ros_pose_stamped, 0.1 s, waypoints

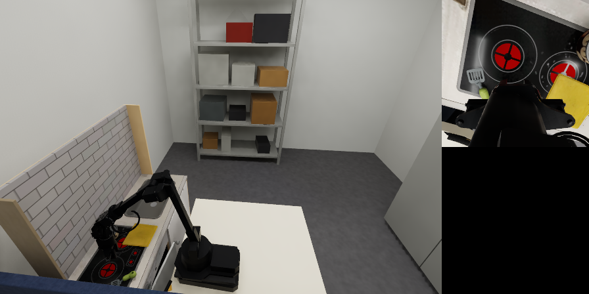R 303 31 73, 0 1 -100, 34 -94 -1, 24. Camera -149 466 806, 11 -86 -50, -99 -13 0
pose: {position: {x: 0.3032, y: 0.0312, z: 0.0734}, orientation: {x: -0.985, y: -0.172, z: -0.002, w: 0.003}}
gripper: {position: 0.0240}

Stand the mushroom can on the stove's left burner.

pose: {position: {x: 0.3392, y: -0.0042, z: 0.0724}, orientation: {x: -0.993, y: -0.118, z: 0.001, w: 0.001}}
gripper: {position: 0.0236}
